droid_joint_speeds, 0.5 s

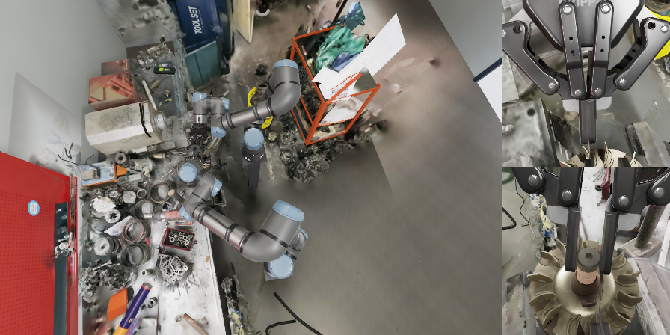R joints -99 -69 -142 -51 139 -90, 314 -332 1063, 21 73 -65, 98 -16 13, 2. L joints -132 -106 -97 -46 62 57, 311 -285 1097, -8 -55 -83, -97 24 -6, 18. Camera 125 226 2312, -6 -31 -95, -98 19 0

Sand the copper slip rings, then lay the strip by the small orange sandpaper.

[0.07, 0.01, -0.02, 0.08, -0.01, 0.10, 1.00, 0.00, 0.00, 0.00, 0.00, 0.00, 0.00, 1.00]
